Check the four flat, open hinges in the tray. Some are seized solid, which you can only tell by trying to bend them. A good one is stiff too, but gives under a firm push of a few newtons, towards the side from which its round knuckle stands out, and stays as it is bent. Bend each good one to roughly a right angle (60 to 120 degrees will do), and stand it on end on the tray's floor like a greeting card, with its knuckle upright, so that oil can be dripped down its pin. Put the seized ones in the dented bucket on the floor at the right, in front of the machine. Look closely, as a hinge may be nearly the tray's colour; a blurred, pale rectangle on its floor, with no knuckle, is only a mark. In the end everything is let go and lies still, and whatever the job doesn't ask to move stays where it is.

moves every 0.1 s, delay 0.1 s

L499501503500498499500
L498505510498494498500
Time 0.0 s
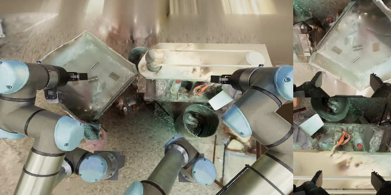C569 R579638324500587550400500501088 L421639329502588548400502501087

L495512522496488496500
L491519534494481494500
L486527544493475492500
L480536551492469490500
L473547557491465489500
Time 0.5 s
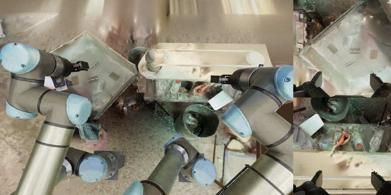C569 R579638324500587550400500501088 L417649344497592540405510470087

L464558559490461488500
L456568559490458489500
L449578554490456489500
L443586548490456490500
L439593539490456490500
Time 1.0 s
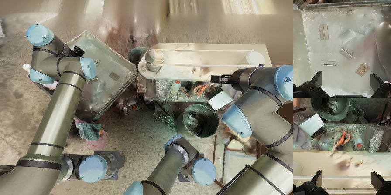C569 R579638324500587550400500501088 L396681370494598521447515416087

L438596530491458491500
L440596520491460492500
L443591511492463494500
L450582504493467495500
L459570499494473496500
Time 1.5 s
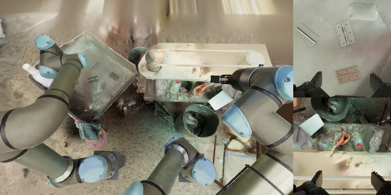C569 R579638324500587550400500501088 L370723378497600504507505400087

L470553497496480497500
L481533497497488498500
L491514499499495499500
L497504500
hold
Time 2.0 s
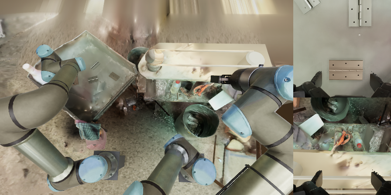C569 R579638324500587550400500501088 L362737377500600500526500403087

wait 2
L501510500
L503526500
L504533499
L503521499
L501507499
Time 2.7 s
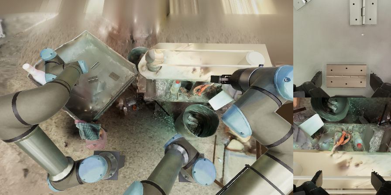C569 R579638324500587550400500501088 L362746377500600500526500403087

hold
hold
hold
R500500500500500500460
R500500500500500500460 L501501500
R500500500500500500460 L501502500
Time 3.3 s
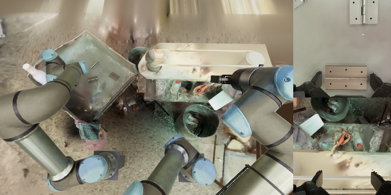C569 R579638324500587550400500501072 L362746377500600500526500403087

R500500500500500500474
R500500500500500500489 L500502500
hold
L500502500
hold
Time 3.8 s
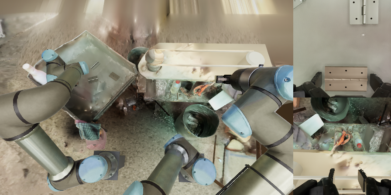C569 R579638324500587550400500501046 L363747377500600500526500403088

L500502500
hold
L500500500
hold
L500499500
L500498500
L499497500
L499496501
L499496501
L499497501
L499498501
L499498501
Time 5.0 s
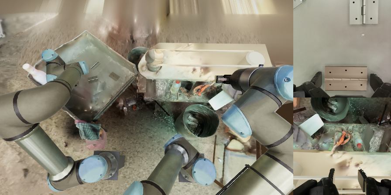C569 R579638324500587550400500501046 L362746377500600500526500403088

L500498501
L500498501500500500460
L500498501500500500460
L500499500500500500460
L500500500
L500500500
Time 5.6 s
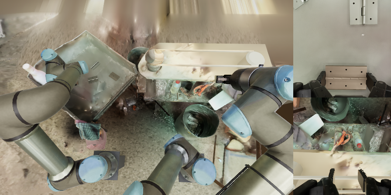C569 R579638324500587550400500501046 L362745377500600500526500403075

hold
L500500499500500500514
L501496499500500500460
L501492499500500500460
L508483495499503498460
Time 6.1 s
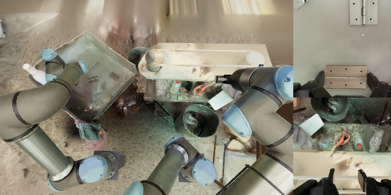C569 R579638324500587550400500501046 L362744377500600500526500403074

L514477491499506497460
L527469484499512494460
L534469478499515493460
L541468474498518491490
L542469474498518491490
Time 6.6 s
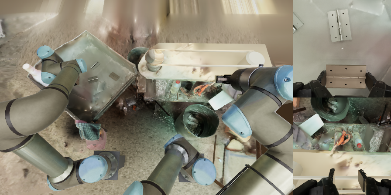C569 R579638324500587550400500501046 L374731370509600497508497400074

L543468473498519491490
L543468473499518491490
L543468472498518491490
L543469472498518491490
L543468472498519491490
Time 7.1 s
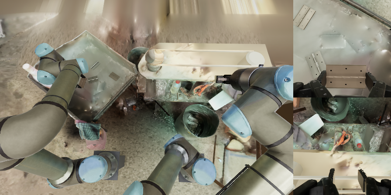C569 R579638324500587550400500501046 L393717357521597490478495403074

L542468472499519490490
L542468473498519490490
L542469472498519491490
L540471474498517492490
L537472476499516492490
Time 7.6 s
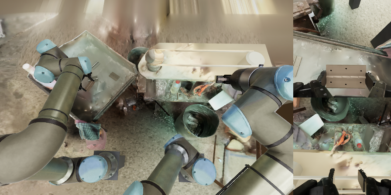C569 R579638324500587550400500501046 L413702345531593480450498413074

L527481483499511494490
L519486488499508496490
L508494495500503498490
L504497498
hold
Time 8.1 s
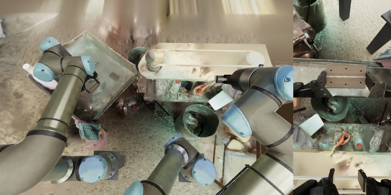C569 R579638324500587550400500501046 L420696340534591475441500420074

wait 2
R497501501
R489505505502500502500
R477511509503501505500
R463518513505501508500
R451522514506501510500
